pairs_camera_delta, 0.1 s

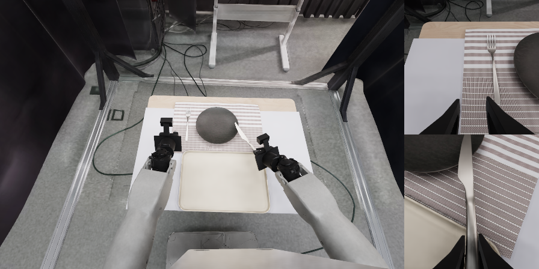R 236 74 868, -28 -24 93, 90 -39 17, 14. L -128 -4 835, 2 -45 89, 100 2 -1, 27. Base. Head 0 64. Camera 875, 0 -46 -89

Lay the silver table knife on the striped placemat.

R: position x=+6 y=-24 z=+16 rotation rx=+0.4 ry=+4.1 rz=+8.1 grip=-14 | L: position x=-5 y=+2 z=-4 rotation rx=+0.9 ry=+0.1 rz=-0.1 grip=+1 | base forward=+0 left=+0 turn_left=+0.0
